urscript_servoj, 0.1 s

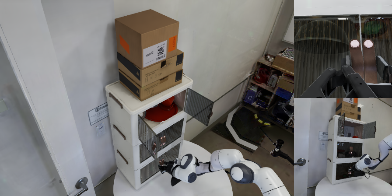R joints -28 73 31 -71 -151 161 125, 835 -44 149, 83 -13 -54, 16 99 2, 46. Camera 205 764 1664, 54 -55 -64, -71 -70 0
servoj([-0.4817, 1.2759, 0.5340, -1.2327, -2.6431, 2.8128, 2.1804])
rq_move(125)

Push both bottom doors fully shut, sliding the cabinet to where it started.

servoj([-0.4489, 1.3312, 0.5220, -1.0952, -2.5967, 2.8385, 2.1330])
rq_move(232)
